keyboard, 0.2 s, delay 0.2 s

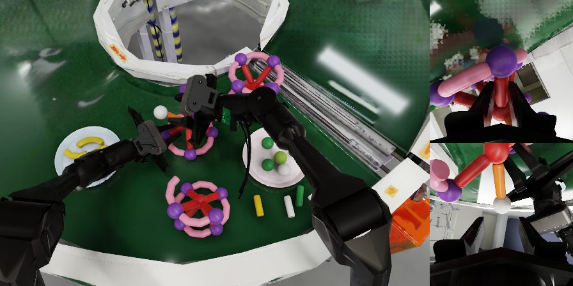R -99 664 414, -83 48 28, -23 17 -96, 49. L -111 791 429, 70 35 63, -47 -44 77, 17. Camera 838, -1 90 44, 100 1 0

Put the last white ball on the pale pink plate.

R> a2 f28 w2 k2 q1 l1 L> x17
